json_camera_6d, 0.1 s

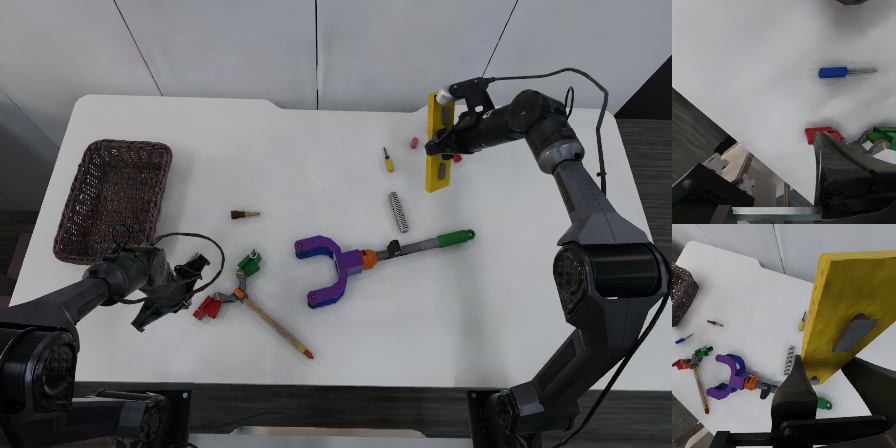R 205 -154 832, -40 3 92, 86 -34 38, 52. L -296 151 842, -3 41 91, 63 -70 34, 0. Camera 903, 3 -41 -91
{"right": {"position": [0.205, -0.154, 0.832], "rotation": [-0.322, -0.940, -0.112, 0.860, -0.340, 0.380], "gripper": 0.052}, "left": {"position": [-0.296, 0.151, 0.842], "rotation": [-0.778, -0.582, 0.238, 0.628, -0.702, 0.336], "gripper": 0.000}}

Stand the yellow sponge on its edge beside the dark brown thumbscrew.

{"right": {"position": [0.148, -0.170, 0.787], "rotation": [-0.004, -0.995, -0.097, 0.810, -0.060, 0.583], "gripper": 0.011}, "left": {"position": [-0.296, 0.151, 0.842], "rotation": [-0.777, -0.583, 0.238, 0.629, -0.701, 0.336], "gripper": 0.000}}
